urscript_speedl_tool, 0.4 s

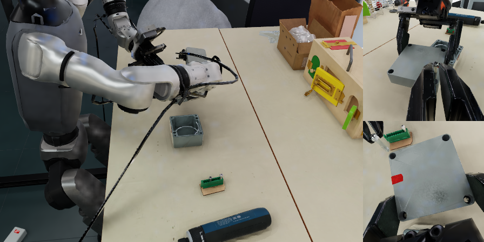R 8 505 711, -29 71 64, 92 2 39, 75. L -47 464 756, 62 18 -76, -78 -1 -63, 6. Camera 580, 0 65 76, 100 -1 0

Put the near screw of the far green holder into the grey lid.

speedl(in_tool([-0.001, -0.001, 0.000, 0.00, 0.00, 0.00]), a=5) # right
rq_move(63) # right
speedl(in_tool([-0.001, 0.000, 0.000, 0.00, 0.00, 0.00]), a=5) # left
rq_move(250) # left
